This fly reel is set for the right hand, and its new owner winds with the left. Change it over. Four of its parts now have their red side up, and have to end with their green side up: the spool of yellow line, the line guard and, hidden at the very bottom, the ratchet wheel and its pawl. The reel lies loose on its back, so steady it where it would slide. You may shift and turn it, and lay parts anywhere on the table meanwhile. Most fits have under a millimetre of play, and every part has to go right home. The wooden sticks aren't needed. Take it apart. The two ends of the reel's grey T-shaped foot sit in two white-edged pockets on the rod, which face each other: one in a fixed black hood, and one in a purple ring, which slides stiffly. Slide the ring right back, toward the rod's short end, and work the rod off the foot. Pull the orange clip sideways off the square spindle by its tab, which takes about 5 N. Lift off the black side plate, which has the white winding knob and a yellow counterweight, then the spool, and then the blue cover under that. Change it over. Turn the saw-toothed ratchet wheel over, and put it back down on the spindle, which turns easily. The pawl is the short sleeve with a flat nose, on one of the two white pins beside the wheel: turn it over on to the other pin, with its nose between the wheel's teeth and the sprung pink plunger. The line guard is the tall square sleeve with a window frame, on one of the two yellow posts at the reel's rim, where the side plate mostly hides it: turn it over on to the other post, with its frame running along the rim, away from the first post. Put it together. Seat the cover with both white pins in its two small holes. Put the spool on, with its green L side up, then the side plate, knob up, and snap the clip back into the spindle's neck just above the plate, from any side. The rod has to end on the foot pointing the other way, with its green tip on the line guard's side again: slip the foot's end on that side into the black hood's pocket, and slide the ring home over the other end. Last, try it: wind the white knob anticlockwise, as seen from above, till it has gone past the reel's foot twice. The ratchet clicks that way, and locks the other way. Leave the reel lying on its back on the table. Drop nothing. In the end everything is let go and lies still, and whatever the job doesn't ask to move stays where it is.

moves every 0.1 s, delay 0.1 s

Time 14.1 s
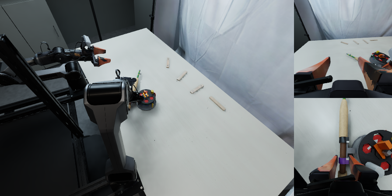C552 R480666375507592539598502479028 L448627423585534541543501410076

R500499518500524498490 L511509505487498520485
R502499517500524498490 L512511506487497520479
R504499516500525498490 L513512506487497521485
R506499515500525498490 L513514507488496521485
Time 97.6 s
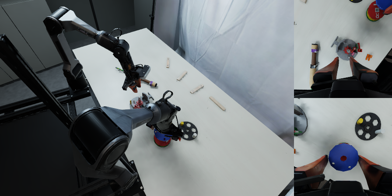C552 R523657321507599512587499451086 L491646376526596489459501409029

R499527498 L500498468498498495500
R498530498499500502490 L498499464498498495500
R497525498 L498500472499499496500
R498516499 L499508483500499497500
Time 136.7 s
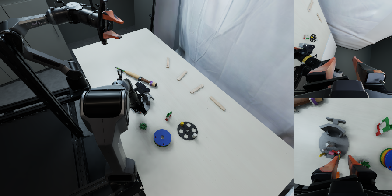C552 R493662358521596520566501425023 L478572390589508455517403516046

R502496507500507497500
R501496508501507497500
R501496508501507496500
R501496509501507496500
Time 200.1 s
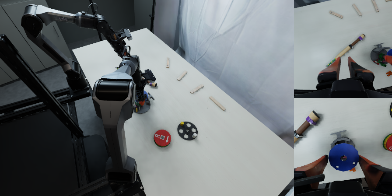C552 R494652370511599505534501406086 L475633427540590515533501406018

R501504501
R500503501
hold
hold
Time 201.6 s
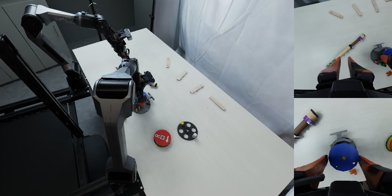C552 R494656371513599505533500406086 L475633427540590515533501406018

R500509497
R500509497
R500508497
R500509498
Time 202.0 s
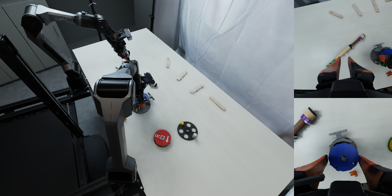C552 R494658371513599505533500406086 L475633427540590515533501406018

R500510498
R500509498
R500509497
R500509497
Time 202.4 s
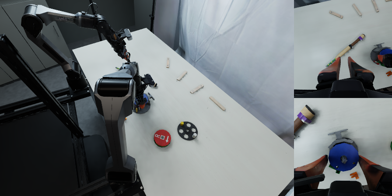C552 R494661371513599505533500406086 L475633427540590515533501406018

R499508497
R499509498
R500509498
R500508498
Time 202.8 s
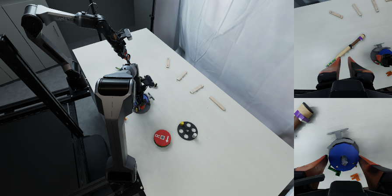C552 R494663371513599505533500406086 L475633427540590515533501406018

R500505498
R500503498
R500502498
R500502498
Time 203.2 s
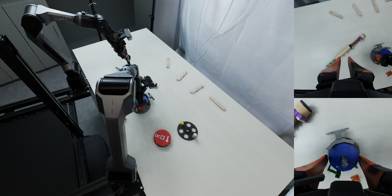C552 R494664371513599504533500406086 L475633427540590515533501406018

R500502498
R500502498
hold
hold
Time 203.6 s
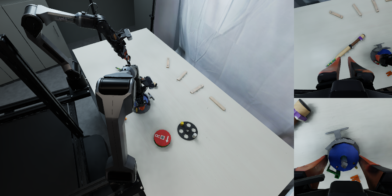C552 R494665371513599504533500406086 L475633427540590515533501406018

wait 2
R500501499
R500502499
R500503499
R500503499
R500503499499500500490
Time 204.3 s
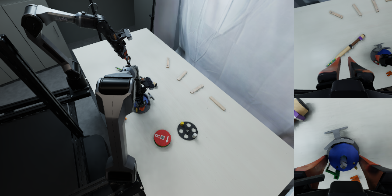C552 R494666370513599504533499406086 L475633427540590515533501406018

R500504499
R500504500500499500490
R500504501501499500490
R500503501
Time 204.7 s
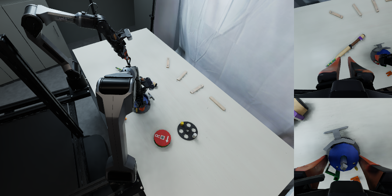C552 R494667370513599504533500406086 L475633427540590515533501406018

R500502500
R500500500
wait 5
R500500500500500500514
R500500500500500500512
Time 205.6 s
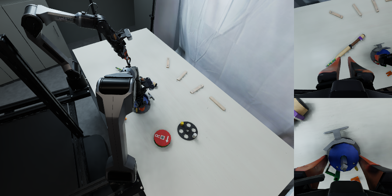C552 R494667370513599505533500406087 L475633427540590515533501406018

R500500500500500500509
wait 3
R500487500
R500475500
R507458495501498500500
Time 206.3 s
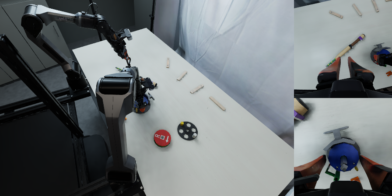C552 R494666370513599504533500406097 L475633427540590515533501406018

R513446490501496500500
R522455482502494501500
R528470476502493501500
R530482471501492502500
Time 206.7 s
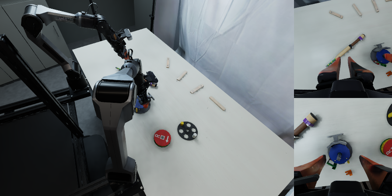C552 R499653367514599506538501408097 L475633427540590515533501406018

R529489468501491501500
R527491467502490501500
R526492469504489500500
R524493468504489499500
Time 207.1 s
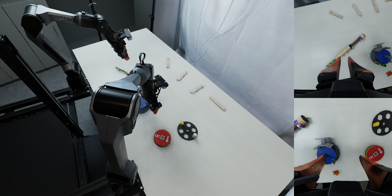C552 R509650355512599507548500412097 L475633427540590515533501406018

R522495467504489499500
R521495466504490498500
R518497464505490497500
R515498463505490496500
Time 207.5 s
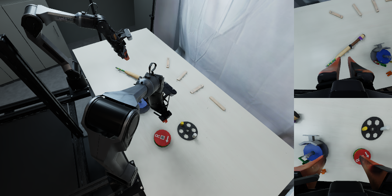C552 R517649343512599510558501419097 L475633427540590515533501406018

R513499463505489496500
R511504464504489495500
R508509465504490495500
R506511468503491495500
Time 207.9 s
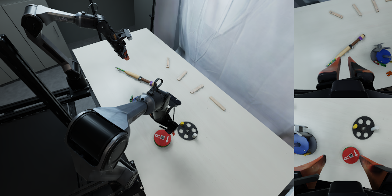C552 R521651329514598514568501426097 L475633427540590515533501406018

R505507479503494496500
R504509490503496497500
R504512498504498498500
R503514500503500498500
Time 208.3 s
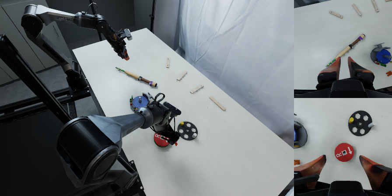C552 R522655321516597516573499432097 L475633427540590515533501406018

R502514501
R502513500
R502511500502500500500
R502510500
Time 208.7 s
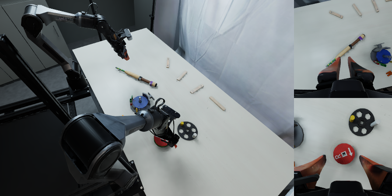C552 R522660321517597518574499432097 L475633427540590515533501406018

R502509500
R501509500
R501508500
R501505501
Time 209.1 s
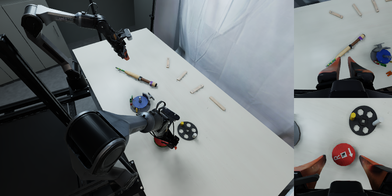C552 R522663320517597519574500433097 L475633427540590515533501406018

R502502501
R502501501
hold
hold
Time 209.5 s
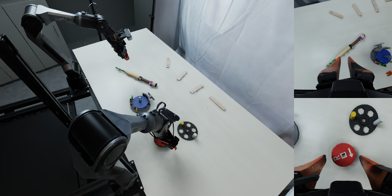C552 R523664320517597519574500433097 L475633427540590515533501406018

R502505501
R502509502
R501510501
R501509501
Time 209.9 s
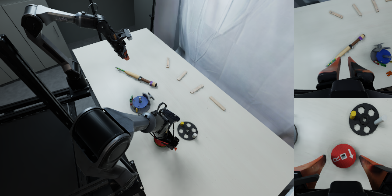C552 R523665320517597519574500432097 L475633427540590515533501406018

R501509501
R501509501500499499500
R501509501
R500507501
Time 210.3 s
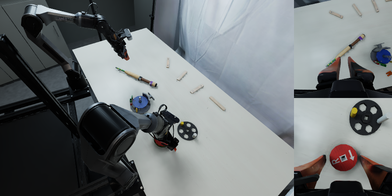C552 R523669320517597519574500432097 L475633427540590515533501406018

R500504502
R499502501
hold
hold
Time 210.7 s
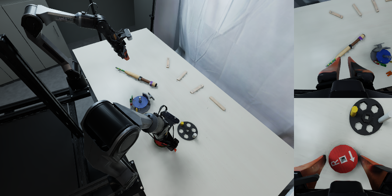C552 R524670321518596519574500432097 L475633427540590515533501406018

hold
R499500501500500500460
R500500501500500500460
R500500500500500500460
